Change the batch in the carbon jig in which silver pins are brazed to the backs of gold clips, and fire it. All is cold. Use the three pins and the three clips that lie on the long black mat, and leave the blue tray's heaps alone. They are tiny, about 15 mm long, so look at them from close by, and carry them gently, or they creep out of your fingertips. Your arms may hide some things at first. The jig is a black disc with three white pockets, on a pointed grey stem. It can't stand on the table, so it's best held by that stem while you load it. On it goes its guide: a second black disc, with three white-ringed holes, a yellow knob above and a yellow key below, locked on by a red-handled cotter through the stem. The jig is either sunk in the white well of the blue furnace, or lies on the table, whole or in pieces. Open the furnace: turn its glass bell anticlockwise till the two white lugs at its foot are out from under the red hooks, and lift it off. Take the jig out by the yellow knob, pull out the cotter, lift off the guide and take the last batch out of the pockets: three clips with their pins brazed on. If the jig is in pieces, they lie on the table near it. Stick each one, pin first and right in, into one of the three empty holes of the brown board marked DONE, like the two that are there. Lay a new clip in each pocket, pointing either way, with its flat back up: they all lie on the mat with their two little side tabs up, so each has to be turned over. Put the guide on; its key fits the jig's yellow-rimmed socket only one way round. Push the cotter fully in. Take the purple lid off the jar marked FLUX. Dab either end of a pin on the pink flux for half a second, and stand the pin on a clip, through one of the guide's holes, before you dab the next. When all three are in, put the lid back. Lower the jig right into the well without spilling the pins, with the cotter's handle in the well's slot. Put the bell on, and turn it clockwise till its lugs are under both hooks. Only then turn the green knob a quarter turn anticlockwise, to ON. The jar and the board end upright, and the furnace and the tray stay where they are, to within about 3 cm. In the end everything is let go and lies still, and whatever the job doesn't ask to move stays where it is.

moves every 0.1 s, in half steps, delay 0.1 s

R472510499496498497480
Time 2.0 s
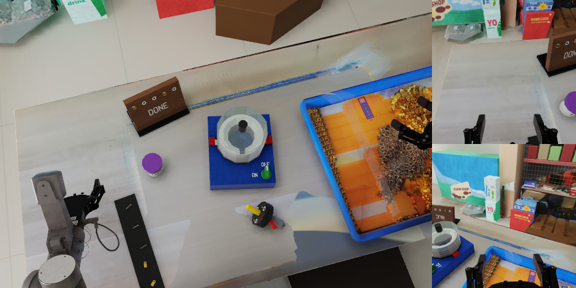C569 R593678337439525575578499563070e606698221 L424713310486558580599501517071e434701182

R441518498495496495480
R423522497493494495487e507492481
R450516498494496497500e516488480
R450520494493496495500
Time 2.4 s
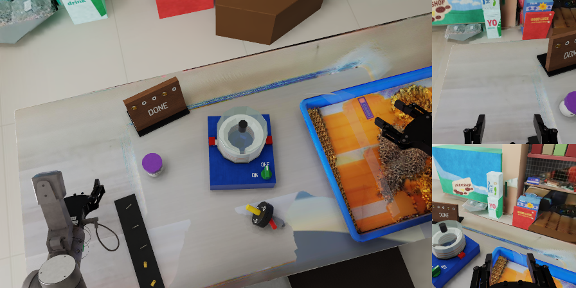C569 R583681338439529574577499564051e606698219 L424713310486558580599501517071e434701182

R440522498493496495500
R424522495493494495500
R452514498496496497500
R450510498497496495500
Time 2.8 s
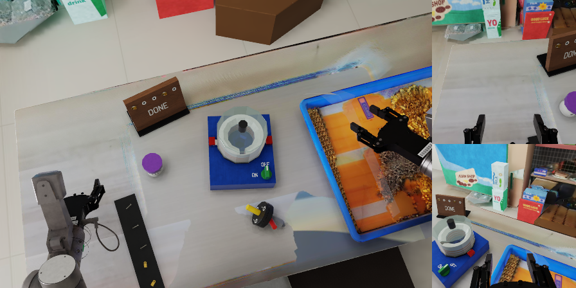C569 R572686337438535571575500566051e606698219 L424713310486558580599501517071e434701182

R439518500495496495500
R421518497495494495500
R450512498496496497500
R448510497496496497500
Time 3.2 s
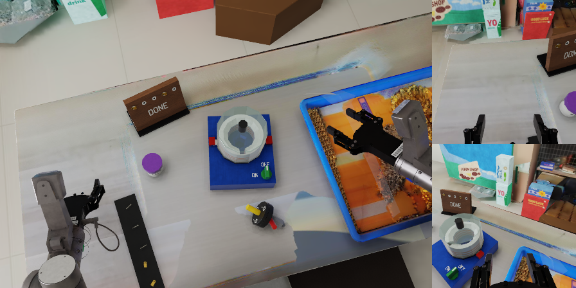C569 R561689337438539568574499567051e605699220 L424713310486558580599501517071e434701182

R439518500495496495500
R423518497495494495500
R450510498
R448508497496496497500
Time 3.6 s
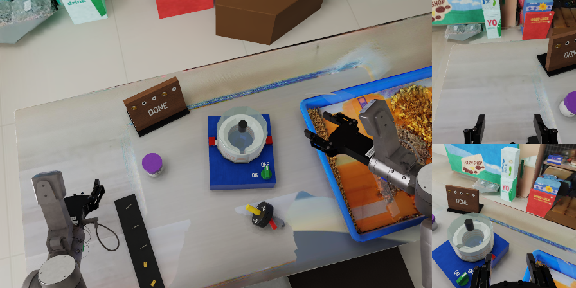C569 R550693337438544565573500569051e604700223 L424713310486558580599501517071e434701182

R439516500494496497500
R423518497496494497500
R450510498
R448512497496496497500
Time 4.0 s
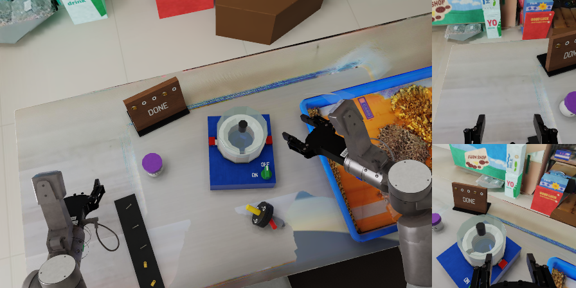C569 R539696336438547563571500570051e601702228 L424713310486558580599501517071e434701182

R441518502495498495500
R429518500494496497500
R447510499
R459510503498496498500
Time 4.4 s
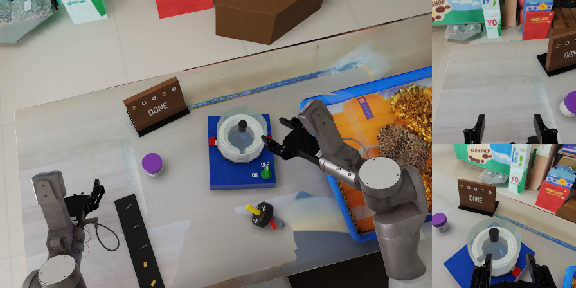C569 R529700336439551560570500571051e598703233 L424713310486558580599501517071e434701182

R466516508497496495500e495500530
R470516511496496497500
R476512510496498497500
R481508507
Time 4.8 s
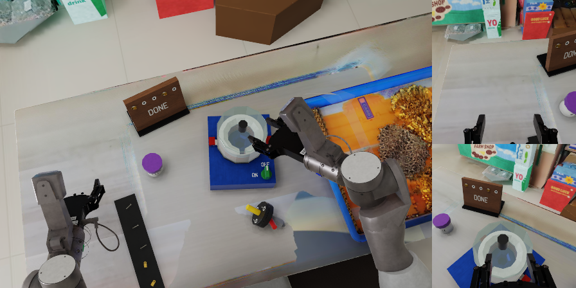C569 R523702338438553558569500573051e596704237 L424713310486558580599501517071e434701182

R483504505498498498500
R485506504
R487504504
R489506504
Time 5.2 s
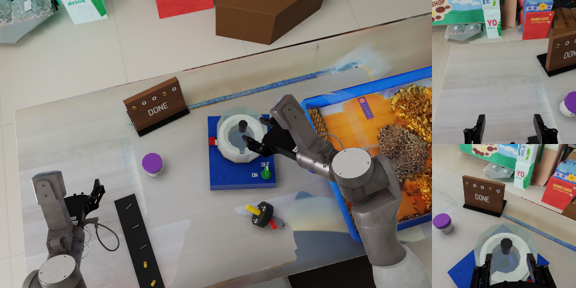C569 R519704339439556557568500573051e594704240 L424713310486558580599501517071e434701182

R489504504498498498500
R489504504
R491502503
R496502501
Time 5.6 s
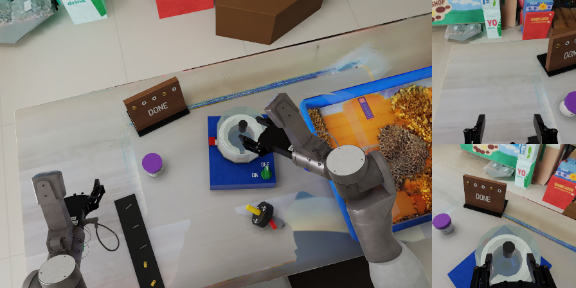C569 R517705339439557556568500574051e593704242 L424713310486558580599501517071e434701182

hold
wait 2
R491506507
R485512514
R484512513
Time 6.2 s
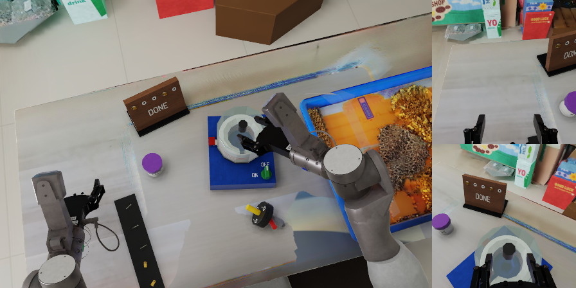C569 R516706340439557556568500574051e592704242 L424713310486558580599501517071e434701182

R486508512
R491506507
R493506507500502500500
R493506507
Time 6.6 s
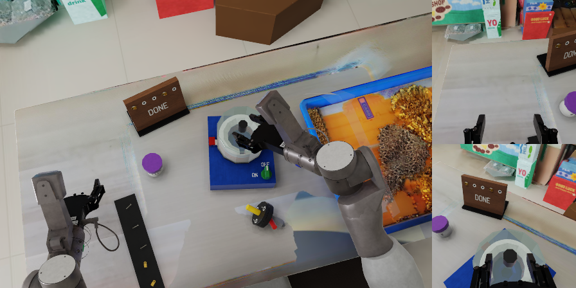C569 R514708342439557556568500573051e591705244 L424713310486558580599501517071e434701182

R491504505
R493506507
R493506507
R493504505
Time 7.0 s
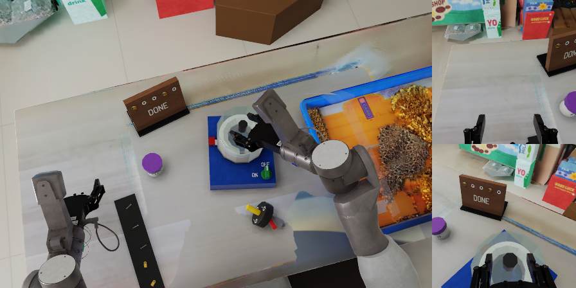C569 R513709344440557556568500573051e589705244 L424713310486558580599501517071e434701182

R496500501500500500460
R498500500502500500460
R500500500502500500461
R500502498500500502480
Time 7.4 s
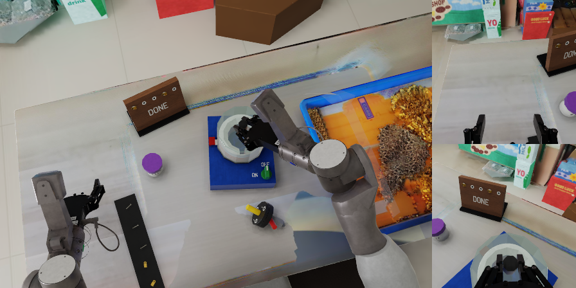C569 R512709344440556557568500573020e589705245 L424713310486558580599501517071e434701182

R500502498498500500482
R500502498498500500481
R500502500500500500481
hold
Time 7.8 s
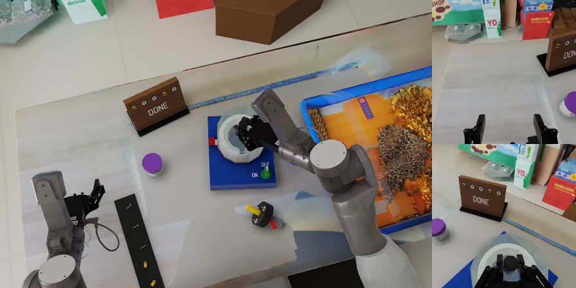C569 R512709344440556557568500573020e589705245 L424713310486558580599501517071e434701182

hold
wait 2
R500500498498484500490
R499500496498470500490
R502500498500464500490
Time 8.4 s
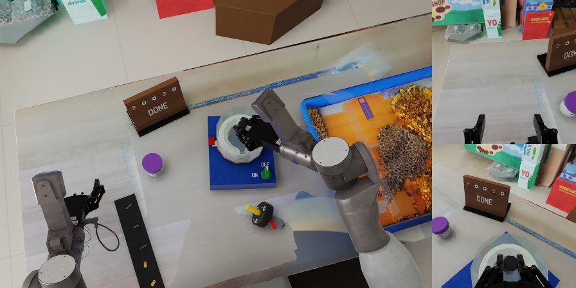C569 R512709344437556554565500576020e590704246 L424713310486558580599501517071e434701182

R502500498500464500490
R502500498500464498490
R502500500500464498490
R502500500500464498490
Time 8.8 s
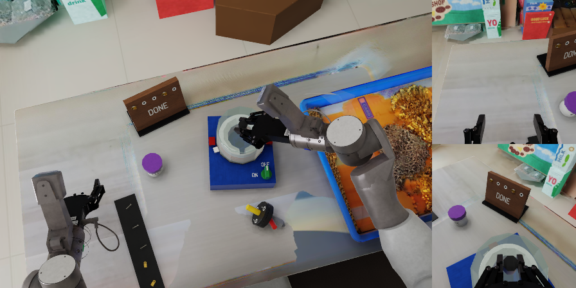C569 R512709343424556534540500591020e601697256 L424713310486558580599501517071e434701182

R502502500498464498490
R502500500498480498490
hold
hold
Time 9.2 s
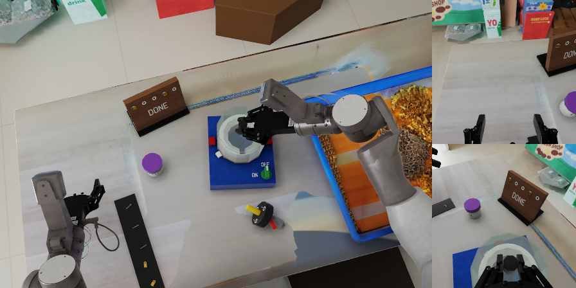C569 R511709343419556518522500597020e604692264 L424713310486558580599501517071e434701182

hold
R502472500
R500442500
R496428499 L531504497498500489464
R496430501 L560510494493502479464e525512510
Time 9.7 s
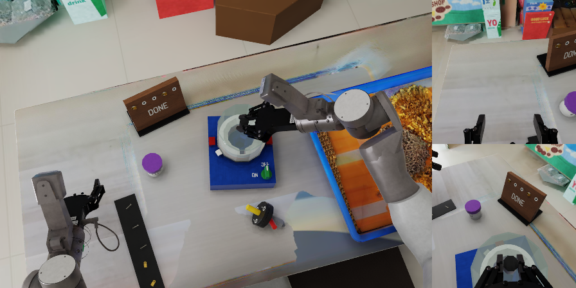C569 R512704343420558518523501597020e605691266 L425713310486559580599500517065e435702182

R498440502 L570508496494504475475e524512512
R495444519e506472534 L566506495496502477493
R491448539e501466545 L572506494494502475500
R496456548 L572508494494502475500e534512512
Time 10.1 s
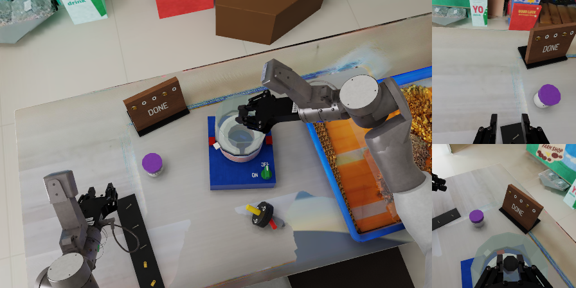C569 R511695343419557517522502598020e605688270 L436715309496563578598486516035e441704184

R494470558 L568506495494502475500e525506508
R490486569 L568508493494504477500
R488492573 L570506496496502477500
R484492568e476466545 L572508494494502477500
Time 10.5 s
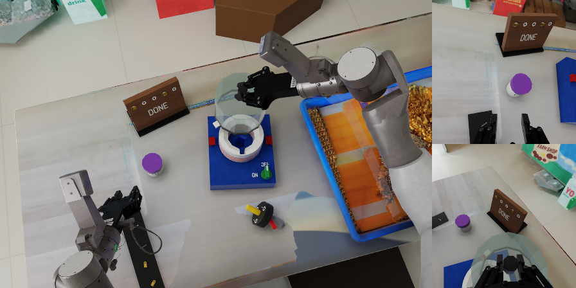C569 R510691357420558518523501597020e601681280 L452718307511566574593468515035e449707187

R486494571e476462545 L577510491494504475500e520502499
R490498573 L572510492494504475500e507500495
R489512565 L571516490494504477500
R487524555 L572514492496504477500
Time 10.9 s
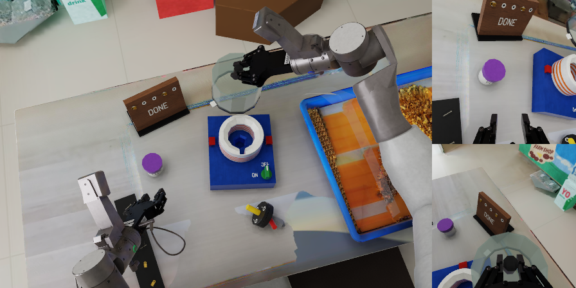C569 R508693371420557518523500597020e596675288 L467719306524566571587452515035e455707187

R487536551 L579514491494506475500
R491518531 L548508494496504485500e476498496
R492522525 L546508494496502485500e459496493
R489536531e477482516 L556514491497504483500
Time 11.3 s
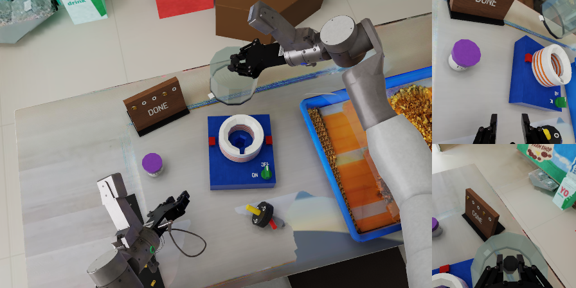C569 R507700378420558518523501597020e589673292 L479721305535563569579441514035e457708186

R490552537e466478521 L575514490495508479500
R494530525 L546512492496504487500e476496498
R494532513 L548508494498504486500e468496497
R493548507 L560512492499506484500
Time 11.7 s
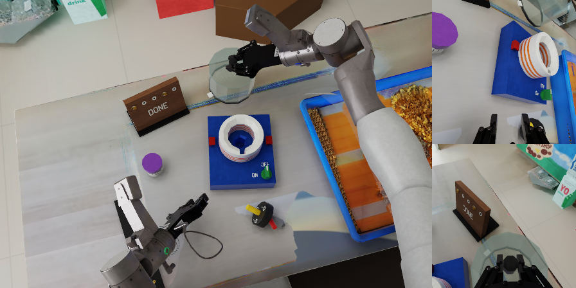C569 R507709384420557518523501597020e584670295 L491722303545560567571431513035e454707184

R495570505 L577514489496508477500
R493544503 L548512492496504485500
R494522501 L546512494498504486500e494500499
R493506503 L556512493497504481500e494500499
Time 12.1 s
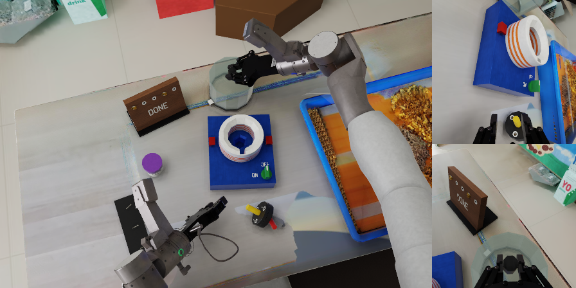C569 R507720385420558518523501597020e580671295 L502724302554554564563423512035e454707184

R493508503 L559516490497506483500
R493506503 L548512494498506486500
R494502501502500502531 L534518494496506487500
R496500499502500502531 L523524496496506489500
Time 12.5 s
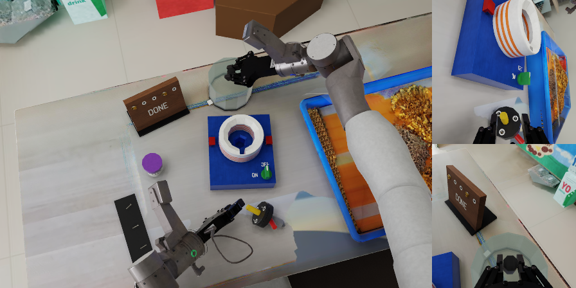C569 R506722385420557518523500597022e578671296 L512726301563548561554416510035e453707183

R496500499500500500526 L517522497498504489500
R498498500500500500509 L512518498499504492500
L509516497499504496500
L506514499497502495500
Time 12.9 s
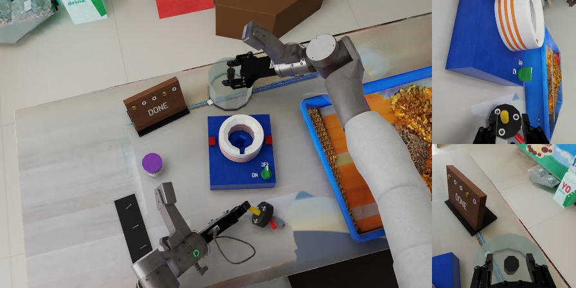C569 R506722385420557518522500597050e578671295 L516730300568544559548413510035e453707184

L506510499499502496500
L506510499499502496500
L506510499499504496500
L506510499
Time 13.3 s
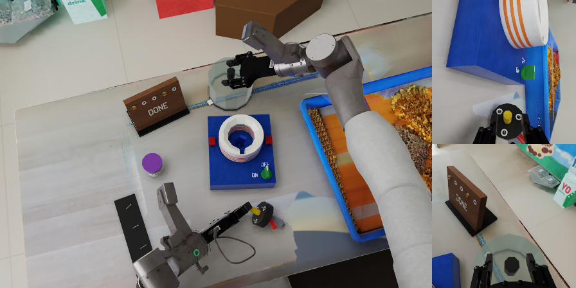C569 R505722385420557518522500597050e578671295 L517732300570543557546412510035e453707184

L504506501
L502502498
hold
hold
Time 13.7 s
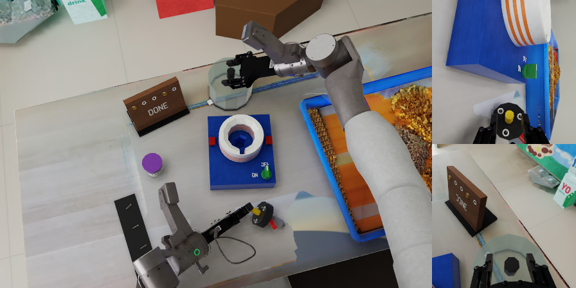C569 R505722385420557518522500597050e578671295 L518733300571542556545411510035e452707185

L508506503
L511508506502500500500
L515508507504502501500
L513506506
L511508506
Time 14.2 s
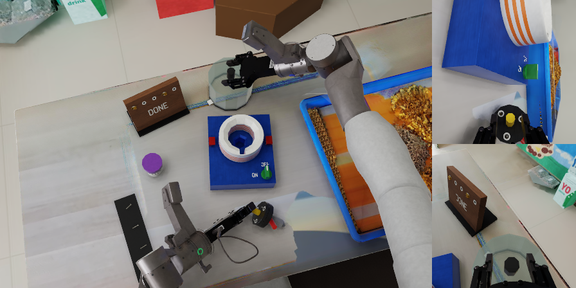C569 R505722385420557518522500597050e578671295 L520734301571542556545411508035e453707186

L511508506
L511506506
L508502503500500500466
L504500503500500500466
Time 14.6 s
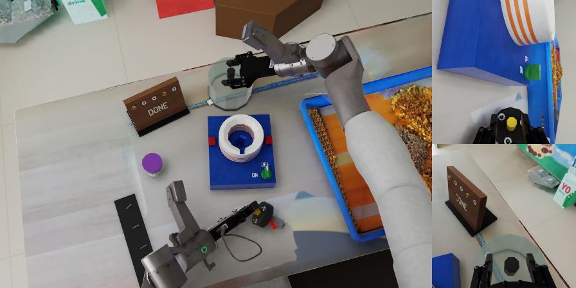C569 R505722385420557518522500597050e578671295 L522735302571542556546411508029e453707187

L502500500500500500479
L500502500500500500489
L500502500500500500489e491500503
L500502500500500500489
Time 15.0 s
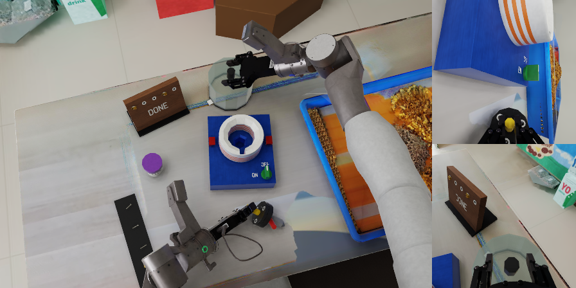C569 R505722385420557518522500597050e578671295 L522735302571541557545411508013e453707187

hold
hold
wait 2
L500488500
L500476498
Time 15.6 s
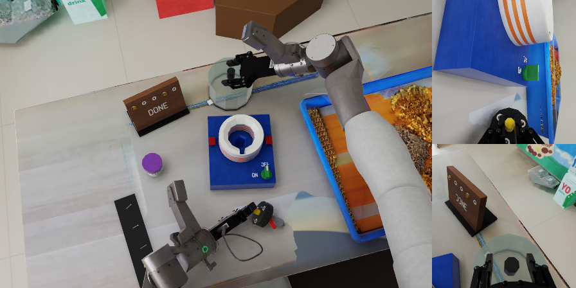C569 R505722385420557518522500597050e578671295 L522735302571541556545411508013e453707188

L500448500502504502490
L499426504505508505490
L499432508508506503490
L498448510510516510490
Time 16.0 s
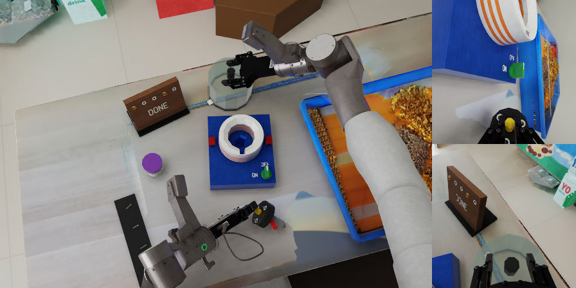C569 R505722385420557518522500597050e578671295 L522726301572543554548413506013e452707190

L501458508513526516490e447494562
L497456516517528519490e430488577
L496466513516530523490
L498468512516530523490
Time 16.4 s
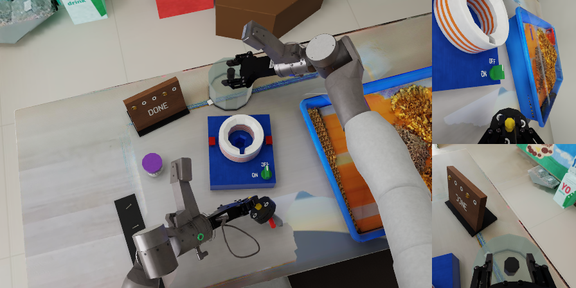C569 R505722385420557518522500597050e578671295 L522719302575546546556417492013e445707199

L498468514517530521490e440470577
R509488497 L498470512517530519490e432460578
R519476495 L494474513519530521490
R525468496 L498472510519530517490
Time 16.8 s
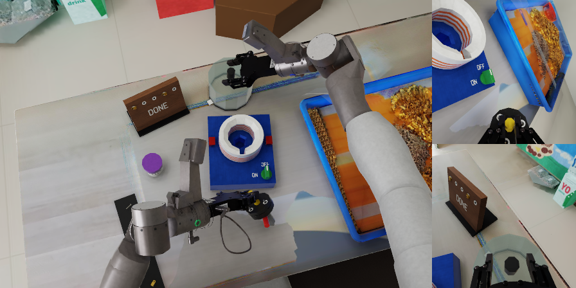C569 R506720385420557518523500597050e580671295 L521714304577554534564430468013e434700215

R527468494 L498472512520530516490e452450565
R528478468503506507500 L496476511516526513490e446444558
R528490444506512511500 L492482513516522513490
R533510424504512511500e600556415 L497484508514520511490
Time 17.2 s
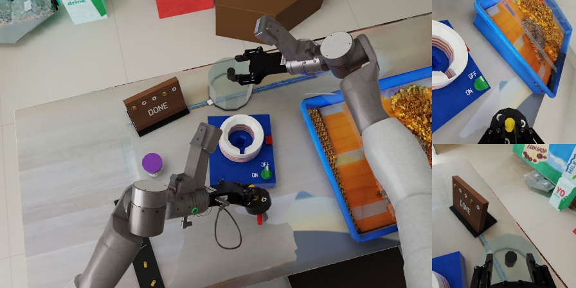C569 R510713383419554521525500597050e588674292 L521709306577558526562440450013e427693226

R521512447503506507500e562528446 L499490504509512506490e467458529
R523510447503506505500 L499488504510512504490e461448528
R524500441504512511500 L495488503513518506490
R531504426506514511500 L497484508515520507490
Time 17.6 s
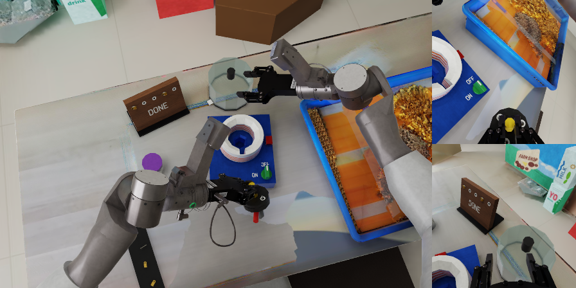C569 R515713372417547529532498595050e602682279 L521707306578559522558447438013e420684232

R521510447503508507500 L499488506510512504490
R519508446503506507500 L499488506510512504490e473446526
R526498444504512511500 L499486504513518504490e469434529
R529502426504514513500 L494484509515520507490
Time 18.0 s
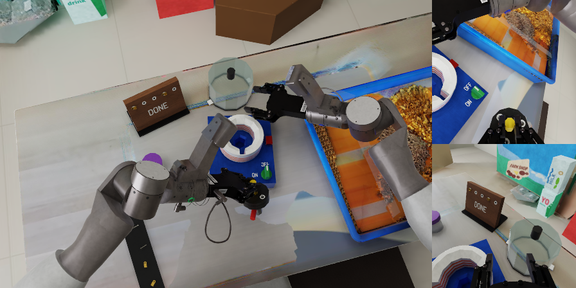C569 R520712360416539539541497591050e613687263 L521704307578560517550455427013e416675237

R519508446503508507500 L497490506510512504490
R517508446503508507500 L499490506510512502490
R522498441504512511500e518508416 L499488504514518500490e487458516
R525504425504512513500e519506400 L499484508516518501490e489454518
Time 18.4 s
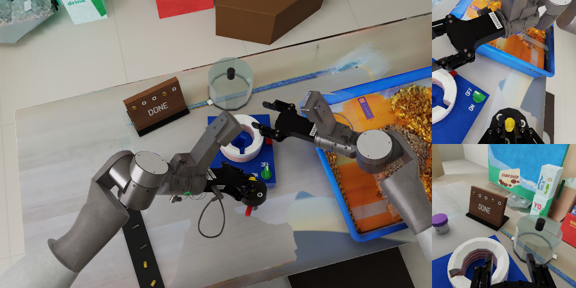C569 R525712350418531547549497587050e619688249 L521702308579560513542462418013e413668240

R517506450501508508500 L495490505510512504490
R515506448501508506500 L499490504510512502490
R517496438506512511500 L499486504514518500490
R517504422504512513500 L501484504514520498490
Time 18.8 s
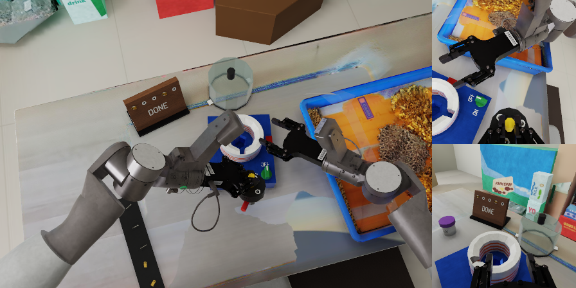C569 R528711339419523554555497583050e622688234 L521700309580559510533470411013e412661243

R513508447499508508500 L501490506510512500490
R509504449501508506500 L501490504510512500490
R508496439507512509500 L502486502512518500490
R507502422504512511500 L501484506516520499490
